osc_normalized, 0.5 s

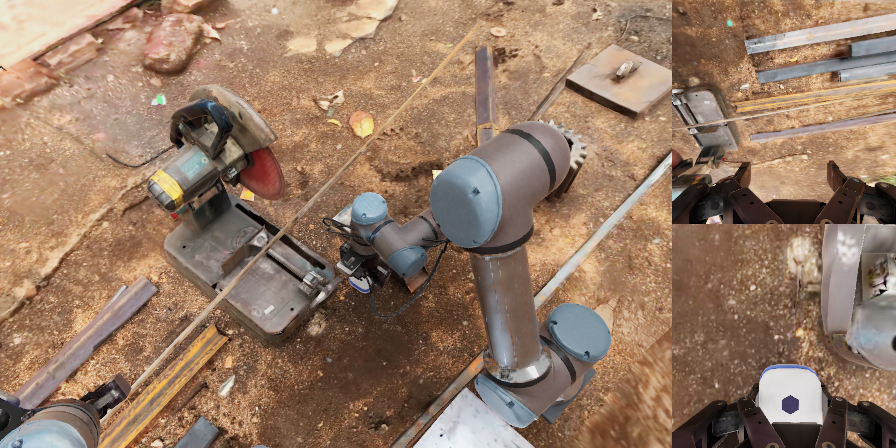R 459 -233 23, -1 0 -100, 99 16 -1, 66. L 371 398 549, 52 0 -85, -1 100 0, 88. Camera 0 272 1277, 42 -37 -83, -67 -74 0

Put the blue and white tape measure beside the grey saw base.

[0.001, 0.000, -0.011, 0.000, 0.000, 0.000, 0.42, 0.000, 0.000, 0.000, 0.000, 0.000, 0.000, -1.00]
